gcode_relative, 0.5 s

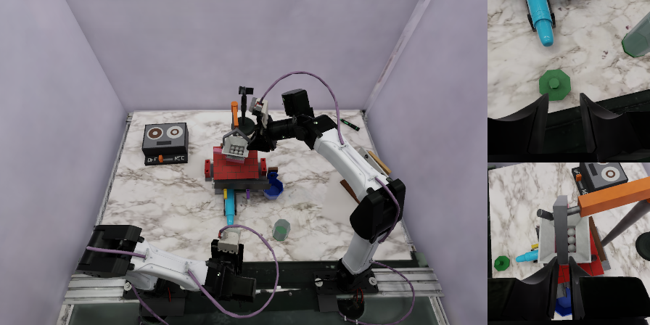R 368 3 278, 16 88 -44, 98 -20 -4, 12. L 93 65 70, 83 -21 -51, -20 -98 7, 41. Camera -158 45 954, 56 -2 -83, -2 -100 2

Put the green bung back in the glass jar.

T1 G91 G1 X0.1 Y-0.9 Z0.9 A-0.2 B-0.1 C-0.1 S0.0
T2 G91 G1 X1.3 Y9.6 Z-0.3 A3.1 B-0.7 C0.0 S41.3
